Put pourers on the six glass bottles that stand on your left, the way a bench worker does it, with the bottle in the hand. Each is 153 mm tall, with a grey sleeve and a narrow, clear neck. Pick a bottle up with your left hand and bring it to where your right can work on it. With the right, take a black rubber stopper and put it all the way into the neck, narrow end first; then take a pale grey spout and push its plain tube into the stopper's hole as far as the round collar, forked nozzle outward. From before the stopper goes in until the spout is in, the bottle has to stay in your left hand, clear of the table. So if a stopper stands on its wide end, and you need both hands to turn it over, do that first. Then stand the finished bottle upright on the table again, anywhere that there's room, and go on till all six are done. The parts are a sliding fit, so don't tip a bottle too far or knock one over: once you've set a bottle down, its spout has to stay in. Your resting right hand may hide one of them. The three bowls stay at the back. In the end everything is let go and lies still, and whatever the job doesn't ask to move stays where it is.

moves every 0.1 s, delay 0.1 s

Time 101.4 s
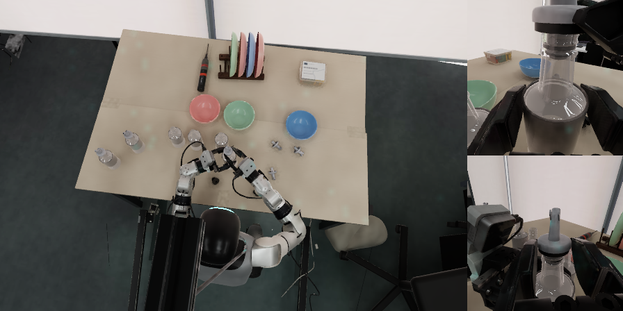C573 R493791344429492570571495570032e553805276 L500807346594498534534496406053e450818284

R499505499
R499504499
R499504499
R499504499
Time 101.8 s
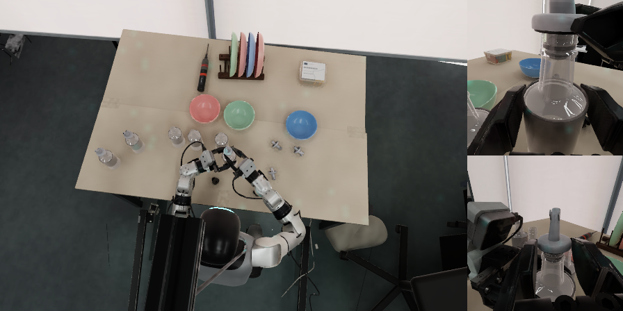C573 R493791344430491570571495570032e553806276 L500807347594498534534496406053e450818284

R499504499
R499504499
R499504499
R500504499
R500503499
R499503499
R499503500
R500503500
R500502500
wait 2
R500501500500500500514
R500501500500500500514
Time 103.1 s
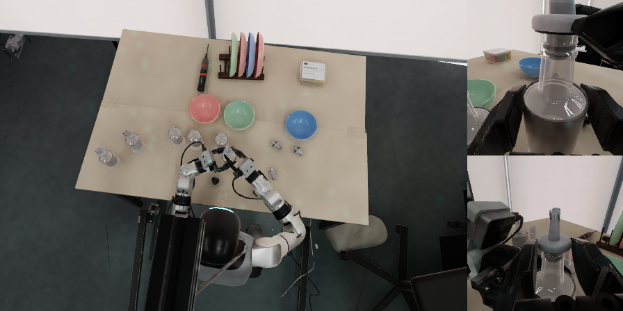C573 R493792344429492570571495571033e553806276 L500807346594499534534496406053e450818284

R501499500501501501509
R502489502504501502500
R501490502503501502500
R500493501
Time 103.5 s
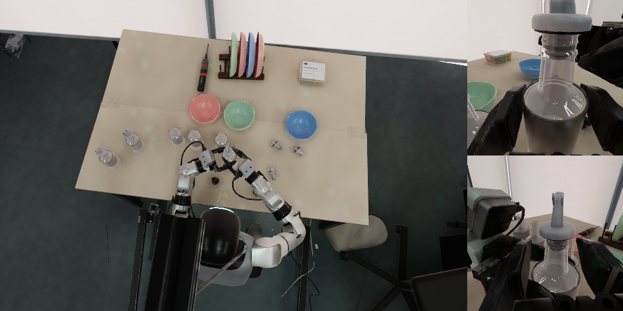C573 R493794343429494570570496571044e553806275 L500806346594498534533497406053e450818284

R504494497
R506494493
R513491486
R517488481
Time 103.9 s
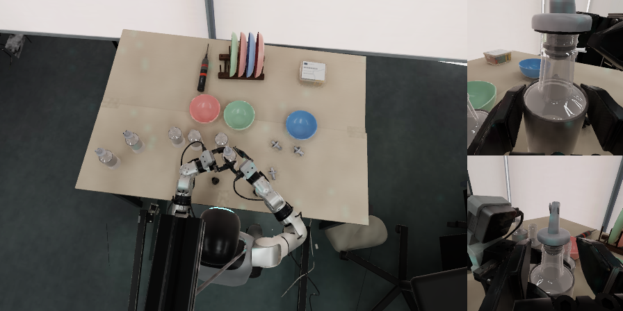C573 R495792342429493570571494570044e554805274 L500806346594498534533497406053e450818284

R518483479 L493501500500498500490
R516479479 L485502500500495501490
R511482485 L472502500500491501490
R507487490 L463501502500488501490
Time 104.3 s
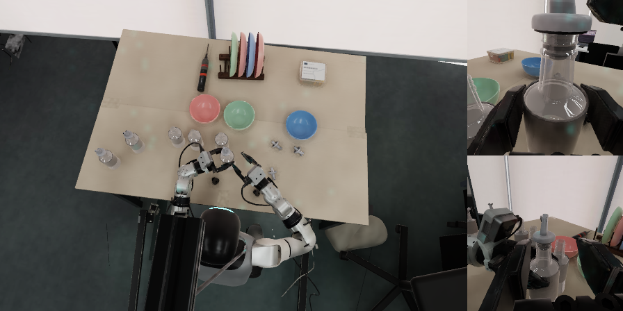C573 R501786335429492570571494570044e560801268 L497807346593499537537496407053e449819282

R504492495 L466499502501489500490
R503498498 L465499502501489500490
R502501500 L462500502501488501490
R501503500 L458501502501487501490
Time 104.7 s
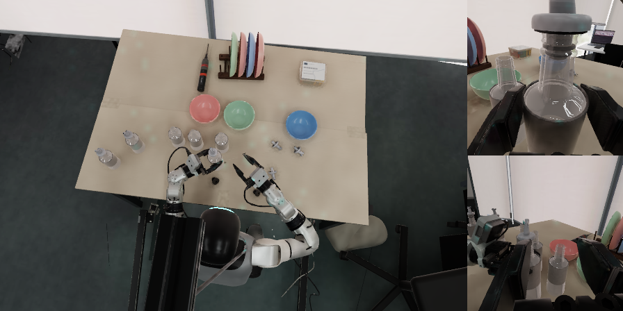C573 R502783333429491570571494571044e562799267 L484808346587499549549496413053e445820277

R501503500 L457500502501487501490
R501503500 L456500502501487501490
R501503500 L456500502501487501490
R501502500 L456501502501486501490
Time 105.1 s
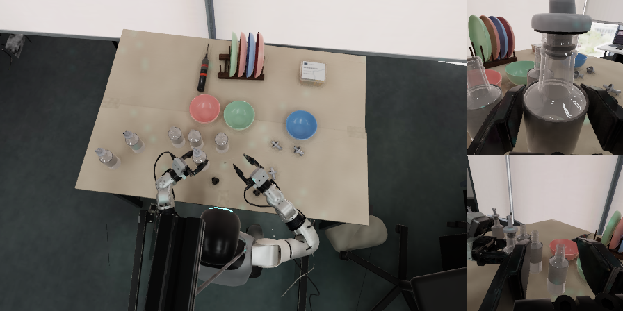C573 R502783333429491570570495571044e562799267 L469809347578500563562496422053e442820272

L455501502501486501490
L455502502500486501490
L454503502500486501490
L454504501500486501490
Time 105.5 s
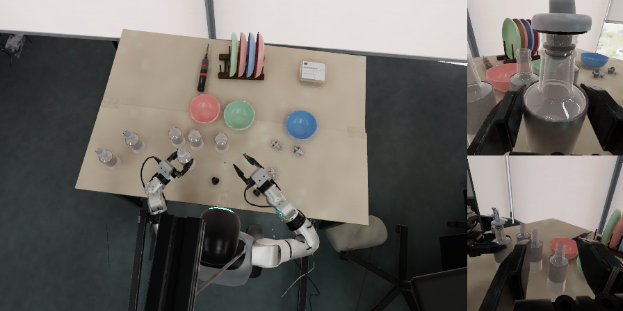C573 R503783333429492570571495571044e562799266 L454809347567500574574497433053e439819269

L454504501500486502490
L453503501499486502490
L452503501499486502490
L452504500499486501490
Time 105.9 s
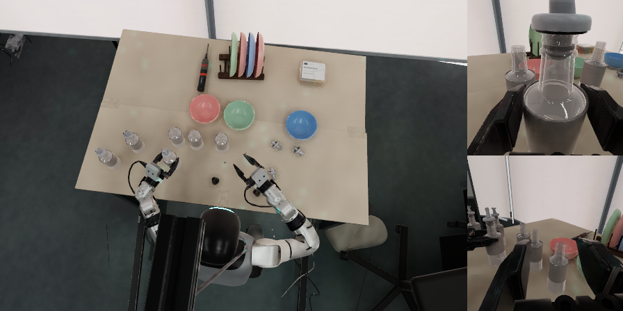C573 R503783333429492570571495571044e562799266 L439810348555501584584497445053e437818267

L453505500499486501490
L452504500499485502490
L452503499500485502490
L452503499500485502490
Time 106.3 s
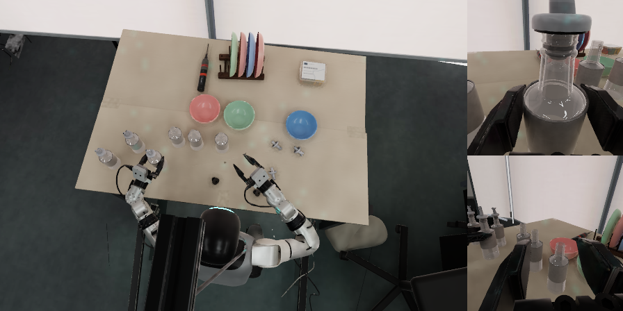C573 R503783333429492570571495571044e562799266 L424811348541501591591497460053e434817267

L453504499499486502490
L457503500499487502490
L468502499499491502490
L474503499500492502490
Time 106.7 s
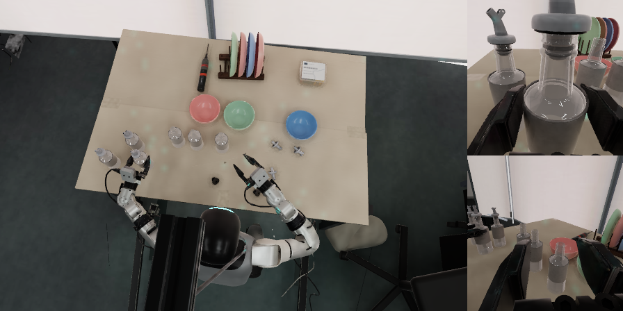C573 R503783333429492570571495571044e562799266 L410813348526502596596497474053e432816268

L476504499500493503490
L477505499499494503490
L480504498499495503490
L485502498499496502490
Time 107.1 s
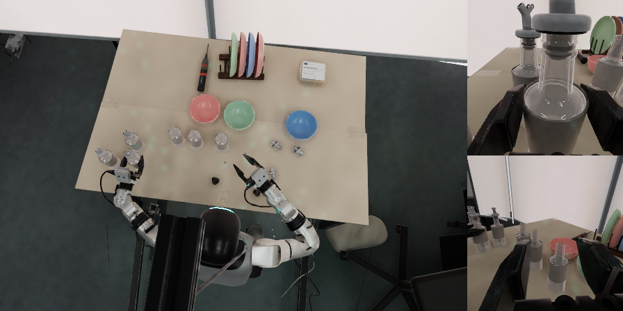C573 R503783333429492570571495571044e562799266 L404814348520502598598497480053e431815270

L489503499499497502490
L491504499500498503490
L492506499500498503490
L493505499500498503490
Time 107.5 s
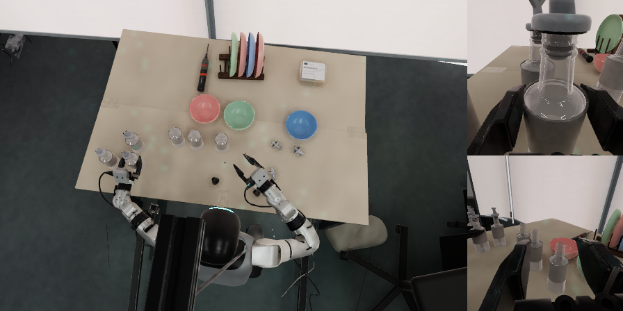C573 R503783333429492570571495571044e562799266 L401816348517502599599497483053e430815271

L494504499
L495505498
L496504498
L496501499
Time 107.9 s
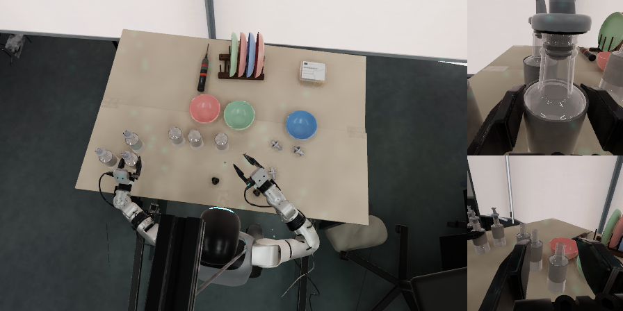C573 R503783333429492570571495571044e562799266 L401818348516501599599498484053e431815271

L497502499
L497501498
L496501498
L497501498
L497501498
L497501499
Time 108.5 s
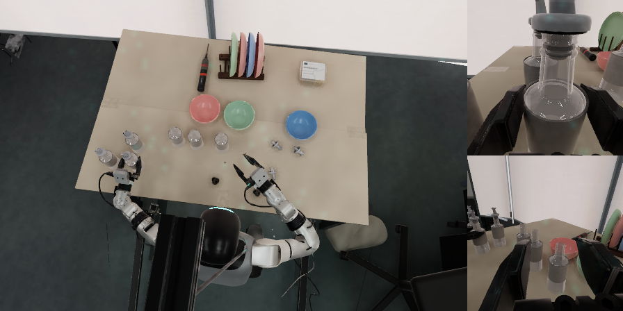C573 R503783333429492570571495571044e562799266 L401818348516501599599499484053e430815271

L498501499
hold
hold
hold
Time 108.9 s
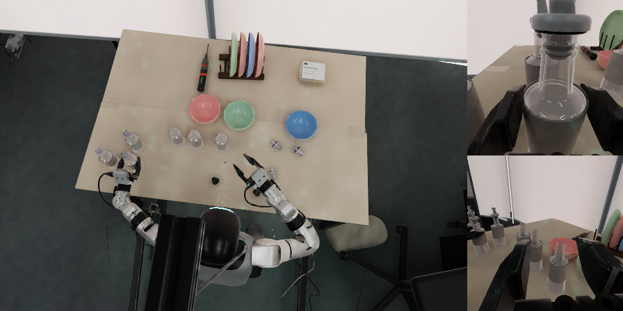C573 R503783333429492570571495571044e562799266 L400818348516502599599500484053e430814271

R498504500500500499500 L500501500499500499526
R497508499499500498500 L500501500499500499526
R493518497497501497500 L499500494499500499518
R490524496496501495500 L499499488
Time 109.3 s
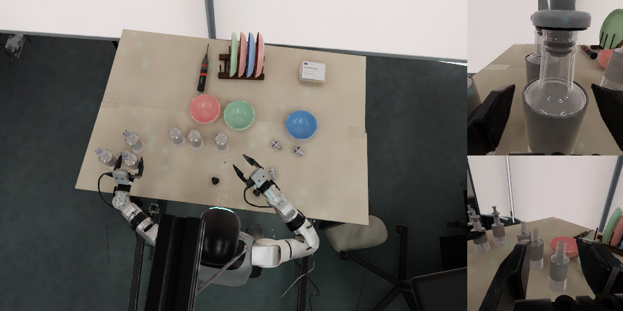C573 R502785333429494570571496571044e562800266 L400819347516503599599499484077e430814270

R486529494495501494500 L497496475
R486531494495501493500 L497496466
R490522495497501495500 L498495476
R490522495497501495500 L505487478503501499500
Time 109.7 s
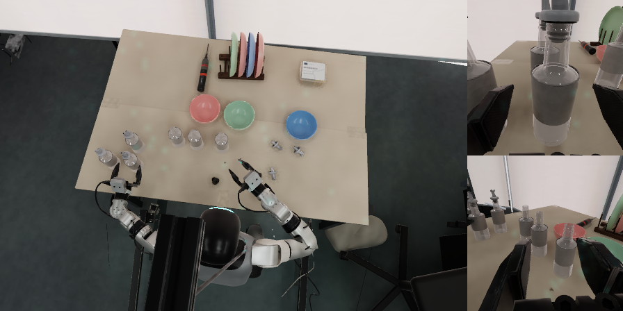C573 R498794332430502572572496570044e560802266 L398818338515505599599500485078e430815263

R488525494496501495500 L511483474502502499500
R490520495497500496500 L509486479
R490520495498500496500 L518482491502504500500
R490522495497500496500 L527480498501505500500
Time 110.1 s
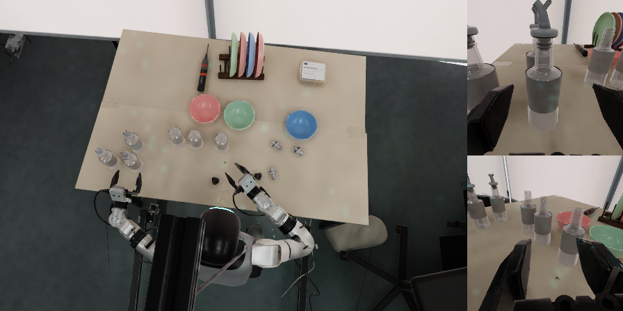C573 R495801330431508572572495569044e559804265 L401814331517503598599500483078e432815256

R490521496497500496500 L527483498500505500500
R491521496497501495500 L531488507500506499496
R490522495497501495500 L533493514500507498500
R489522495497500495500 L534496516500507499500
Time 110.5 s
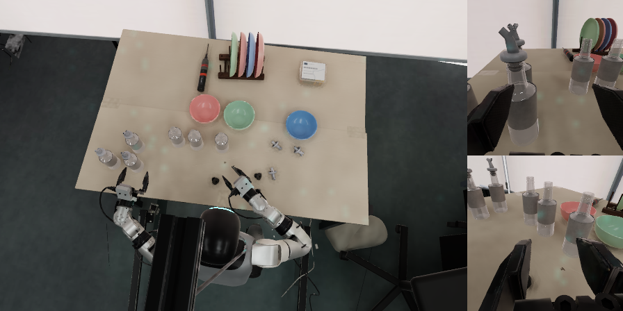C573 R492808329432514572573495569044e557807265 L410808332524502597597501476076e434816254

R489522495496500495500 L534499520500507499495
R489523494496500495500 L534503523499507499500
R489522494497500496500 L533505524499507499500
R489522494497500496500 L531509526498507500500
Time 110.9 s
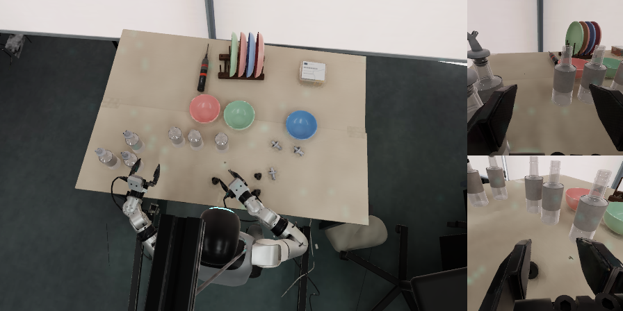C573 R489816327434521572573494568044e554809266 L422807340532501595595500468071e435817259

R489523494497500495500 L529511529499506500500
R489522494497500495500 L526513529498505500500
R490520494497500495500 L519515526499504500500
R491517495497500496500 L514516522499503500500
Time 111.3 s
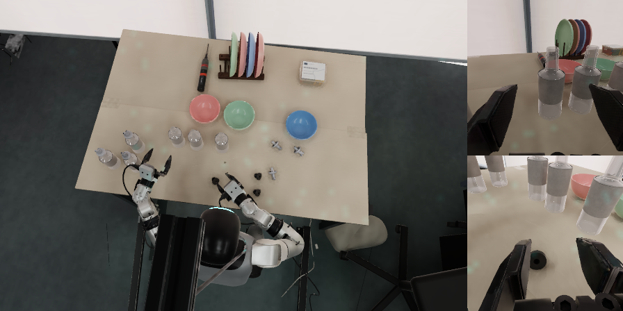C573 R486823326436527572573494568044e551811266 L432809350539501592592500461071e437818266

R492514495498500497500 L509515519499503500500
R493511496 L508513515
R493509496499499498500 L507510512
R494506496 L506507508
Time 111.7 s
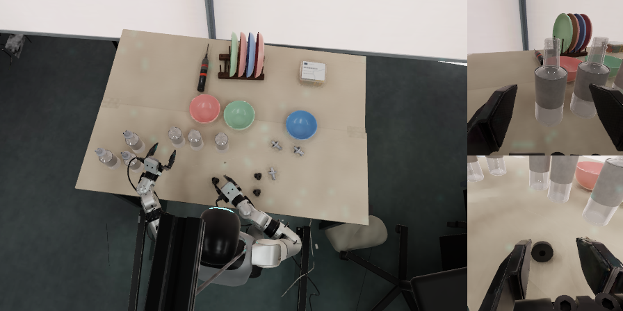C573 R484828325438532572574493567044e549813266 L435814356541502591591500459071e437818271

R495505496 L505506507
R494503497 L504505507500502500500
R494503497500499500500 L504505508
R494503496 L504506508
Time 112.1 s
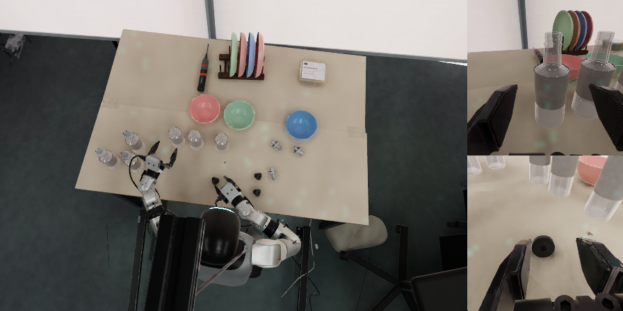C573 R484830325439534571574492567044e549813266 L435816359542503591591500458071e438818274

R494504496500499499500 L504506507
R494502497 L504503505
R495501497 L503501503
R496500497 L504499502
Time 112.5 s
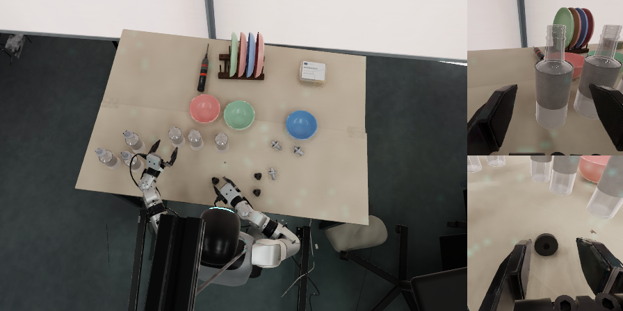C573 R484832325439534571574492567044e548813266 L435818360542503591591500458071e438818275

R496499497 L504499502
R496499498 L504498502
R495499497 L504498502
R497499498 L503499501
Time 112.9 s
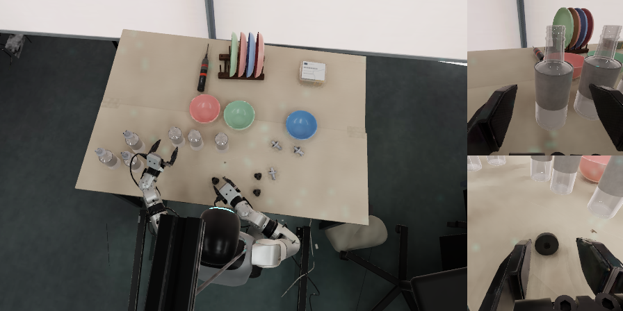C573 R483832324439535571574492567044e548813266 L436817361543503590590501457071e438818276

R498499499
hold
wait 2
R498501501 L501500502
R497503502499500501500 L502500504
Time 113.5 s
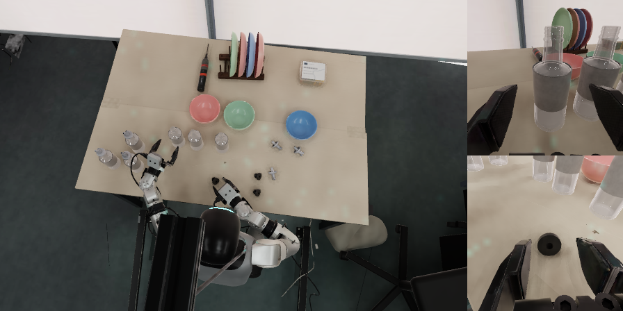C573 R483832324438534571573492568044e548814266 L436817361543503590590501457071e438818276

R496508504 L505501510
R496511505498500501500 L507503515
R496512505 L508503519499500500494
R497511505 L508503519499500500494
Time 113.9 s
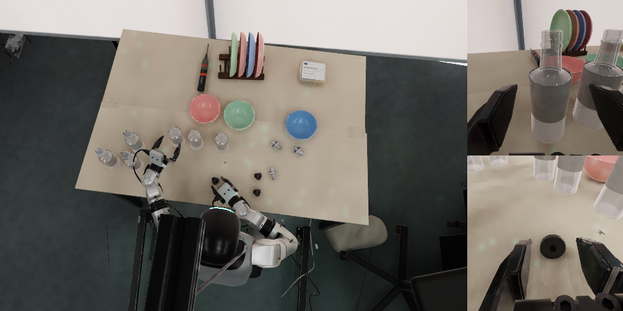C573 R481834325438534570573494568044e546814266 L439817365544502590590500456070e439817279

R497509504 L507504516
R498507503499500500500 L504503510
R499506502 L502502509
R500505502 L502501509
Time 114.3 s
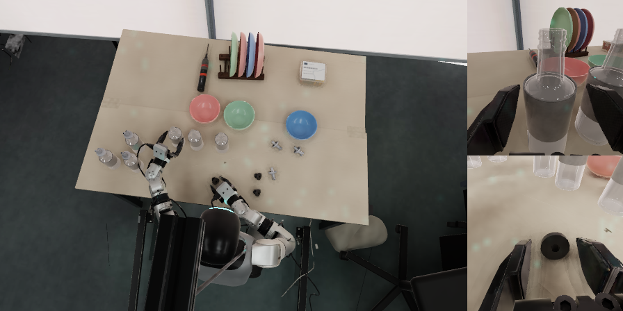C573 R480836326438534570573495568044e544815267 L442818370544502590590499456065e440816284

R499504502 L503500509
R499504502 L503501508
R499504502 L503500507
R499505502 L502500507
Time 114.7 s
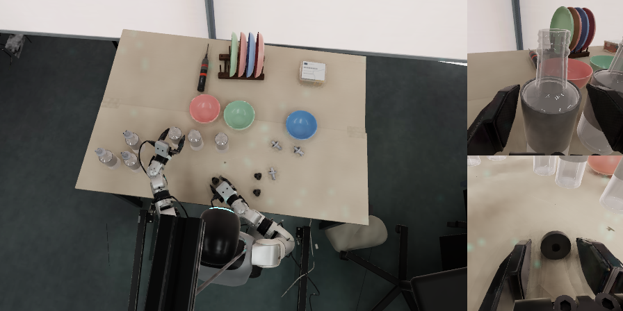C573 R480838327438535570573495568044e544815267 L443818373544503590590499456065e441815287

R499504502 L502500506
R499503501500500499472 L501500504500500501477
R500502501500500499472 L500499502500500501477
R500501500500500500485 L500499501501500501488
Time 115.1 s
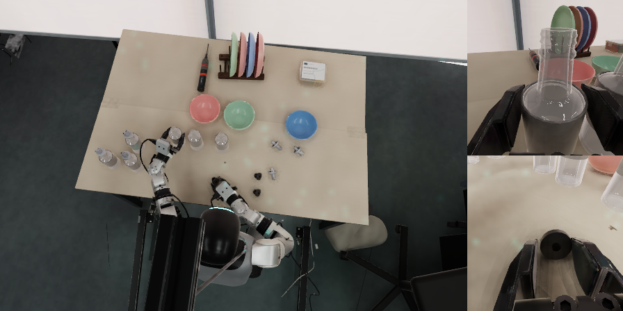C573 R479839327438535570573495568030e543816267 L443818375544503590590500456054e441814288

R500502500499500500490 L500499501501500500490
R500501500500500500490 L500499501501500500490
R500501500500500500490 L500499501500500500490
hold
